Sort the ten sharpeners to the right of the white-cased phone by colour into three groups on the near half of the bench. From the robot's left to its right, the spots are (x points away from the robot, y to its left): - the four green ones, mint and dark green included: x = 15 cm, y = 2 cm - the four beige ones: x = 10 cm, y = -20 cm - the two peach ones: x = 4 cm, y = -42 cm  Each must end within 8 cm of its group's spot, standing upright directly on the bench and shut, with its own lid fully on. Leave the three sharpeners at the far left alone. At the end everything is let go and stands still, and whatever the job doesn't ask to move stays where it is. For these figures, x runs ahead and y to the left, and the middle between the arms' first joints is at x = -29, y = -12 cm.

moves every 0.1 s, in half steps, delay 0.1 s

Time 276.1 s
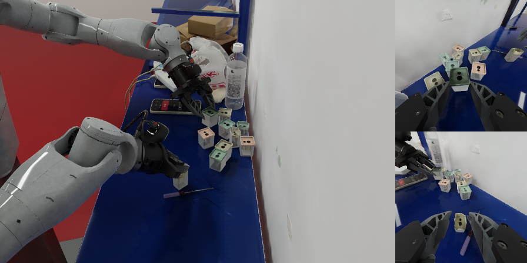C538 R490645399558561554568500427039e410606299 L507650455552562441425500434035e395597501

hold
hold
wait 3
L485500509500494500490
L470500515500488500490
L438508531500478502490
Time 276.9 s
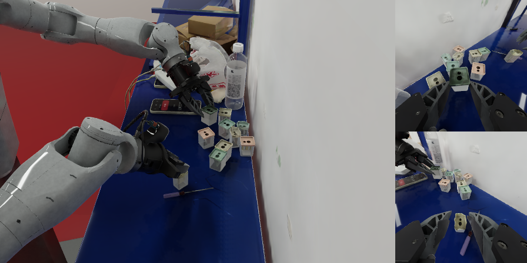C538 R490645399558561554568500427039e410606299 L506649456554561443427500431035e391597503

L415510539500470502490
L409522538500472502490
L416528529500476500490
R507500517500502500500e517506513 L444534518500486500490
R514500532500506500500e526520532 L467534508500494502490
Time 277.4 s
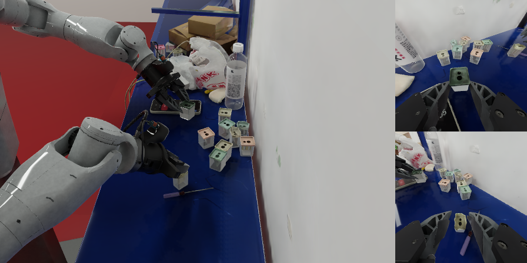C538 R490645399558561553568500427039e410607301 L488652466566561457445500416035e370594510

R526500569500510500506 L488526502
R534500594500514502506 L496520501
R538494615502516502507 L500512500500498500514
R541494621504518499500 L498508500500498500513
R539496619504518499506e551522629 L498480500500500500510
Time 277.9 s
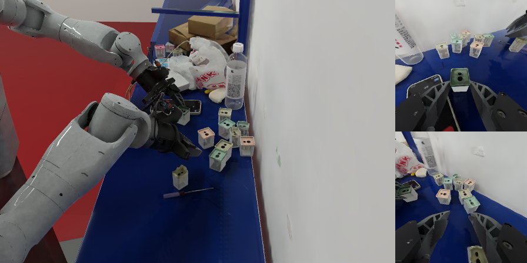C538 R499645417565562545557499418046e418618321 L486656466567561459447500415042e367594510

R538498613502516502505e551504621 L498454500
R529494584500510500500 L502438502
R519494562500506500500 L502438500
R509498529 L502464500
R502498514 L502488502
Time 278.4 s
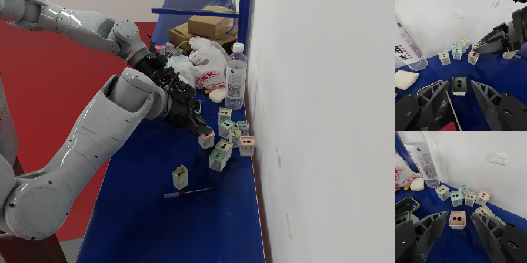C538 R506645437569562538548500412051e426621345 L485646466567562458447500415047e366590512

hold
hold
hold
hold
hold
hold
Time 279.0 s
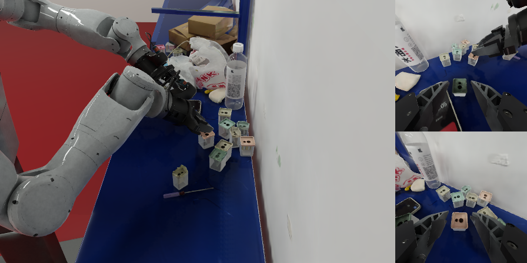C538 R506645438569562538548500412051e426621346 L486645466567561458447500415047e366590512

hold
R505520503
R509540507
R505554503
R502556500
R499544496
R497532494
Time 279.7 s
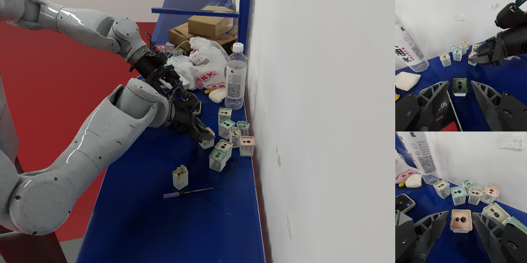C538 R507654440569561538548501412051e426621347 L486645467567561458447500415047e366590512

R499514496500500500476
R497508496500500500476
R499504496498500500486
R499504496498500500490
R500504498498500500490
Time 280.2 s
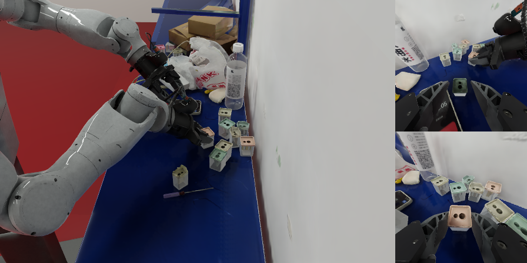C538 R507656440569561538548500412038e426621346 L486645467567561458447500415047e366590512

R498504498500500500490
R498488498
R498470498
R502438500
R504414501
R505418505
R505438505e524484500
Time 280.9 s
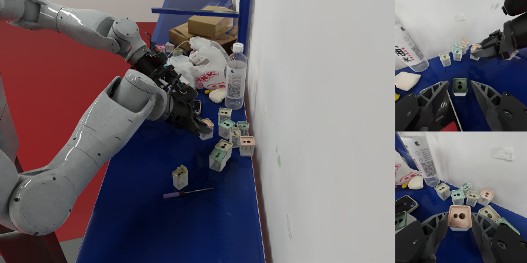C538 R507646439569562537548499412038e427620347 L486645467567561458447500415047e366590512

R503468504e522486496
R506482501
R502494500
R502494500
R502494500
R502496500
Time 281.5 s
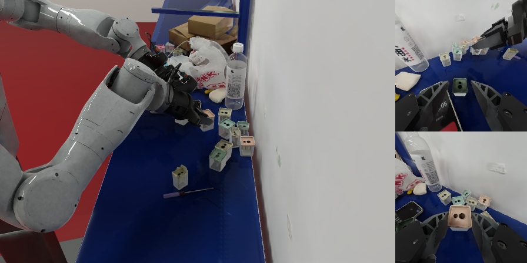C538 R507640439569562538548500412038e429619346 L486645467567561458447500415047e366589512

hold
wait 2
R495500483500498500490 L496500515
R490500463 L493500530
R481504426498494500490 L494500525
R471504402498490502490e487480380 L499498508
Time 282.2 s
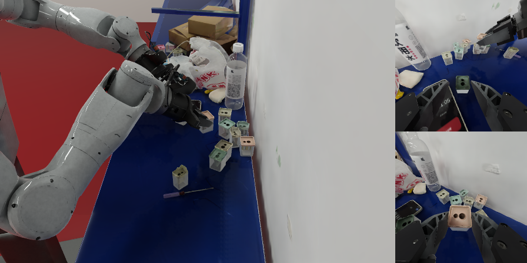C538 R506639434569561539549500413038e428618340 L485645470567562459447501415047e365588513

R469504378498492500490e481464355
R468502374498490498490
R464506374498490500490
R466504372498492500490
R464506372498490500490
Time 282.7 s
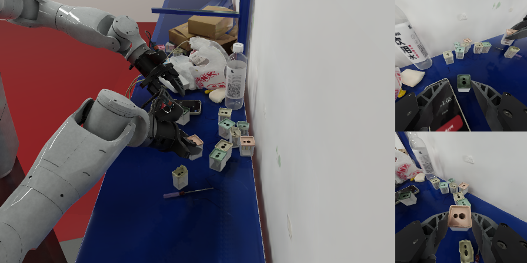C538 R498639406565561546557501418038e421606307 L485645470567562459447500415047e365588513

R465506370496490501490
R465510368494490501490
R465510368494490501490
R463528370494492501490
R462542373492490501490
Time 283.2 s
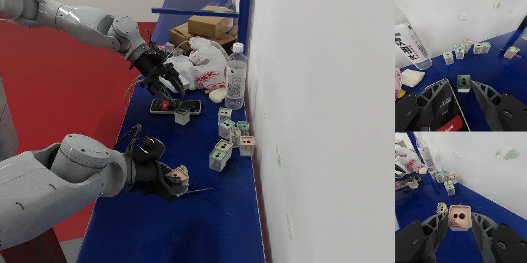C538 R490639376561559553565502424038e410573282 L485645470567562459447500415047e365588513

R466570396492492503490
R476588419492496503490
R482576456
R490558479
R495536495
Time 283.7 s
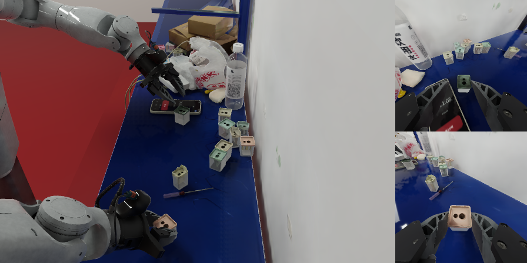C538 R485653357558561554568499427038e410556280 L485645470567562459447500415047e365588513

R495526497
R498514498500500502514
R498508498500500502512
R498506498498500502508
R498506498
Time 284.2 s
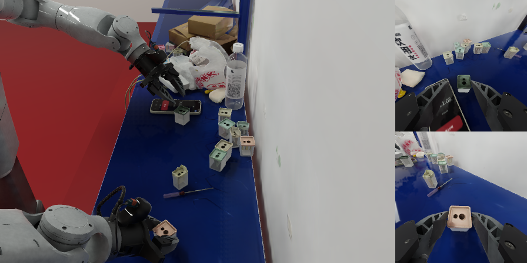C538 R484657357558561554568500427048e410560280 L485645470567562459447500415047e365588513

hold
hold
R500482500
R500462500
R505438505
R506424513500498498500
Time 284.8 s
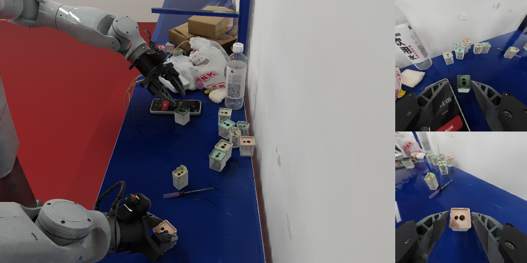C538 R484652357557562554568501427048e410558280 L485645470567562459447500415047e365588513

R524444547499492496500
R538474577500486498500
R550488603504486499500
R562488613504486497500
R565484621506486497500
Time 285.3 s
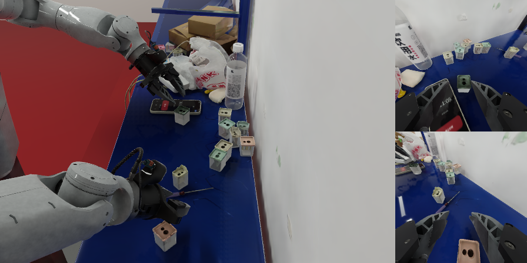C538 R491646372551564557575499434048e411570283 L485645470567562458447500415047e365588513

R568482622508486497500
R564486623506484497500e569602592
R561490619504484497500
R559490616502486500500
R556492610500486500500
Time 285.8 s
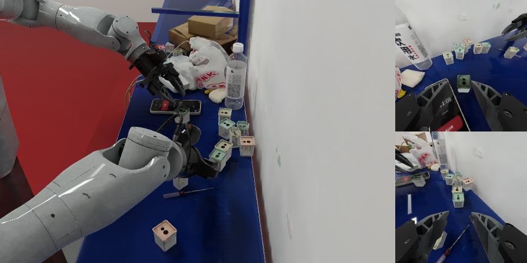C538 R506644401543562565583500445048e423601302 L485645470567562458447500415047e365588513

R541498582502488498500
R527506552502492498500
R512510520
R503504508
hold
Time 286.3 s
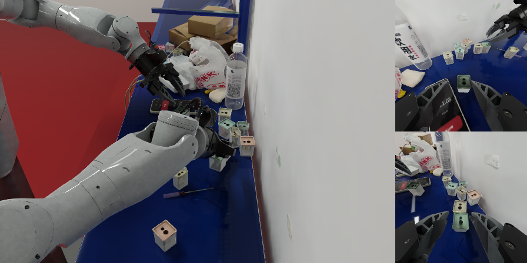C538 R513645416539561569587500451048e434604315 L485645470567562458447500415047e365588513

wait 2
R503522504
R507542507
R503554504
R498556500
R496544499
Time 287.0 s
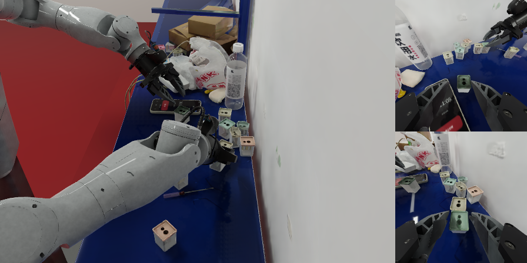C538 R514652417539561569587499451048e434605317 L485645470567562458447500415047e365588513

R496530499
R498514500498500502477
R498508500498500502477
R498502500500500500487
R498502500500500500490
